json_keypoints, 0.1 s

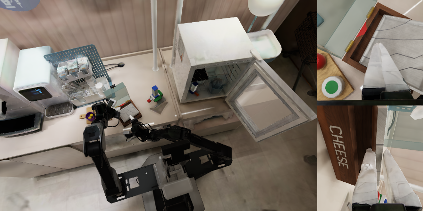R 399 159 78, 88 29 -37, 35 13 93, 9. L 470 225 119, 56 -51 -65, -67 -74 1, 0. Camera -51 93 1136, 41 -12 -90, -28 -96 0
{"right": {"points": [293.2, 124.4, 123.2, 394.0, 157.0, 65.1, 404.1, 160.6, 91.6]}, "left": {"points": [403.2, 286.6, 196.9, 463.4, 217.7, 118.6, 476.8, 232.6, 118.4]}}

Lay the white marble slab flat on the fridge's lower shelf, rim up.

{"right": {"points": [267.3, 103.5, 168.2, 371.1, 134.9, 115.8, 377.9, 137.2, 134.4]}, "left": {"points": [402.0, 290.2, 205.6, 464.1, 221.0, 129.1, 477.5, 235.8, 129.1]}}
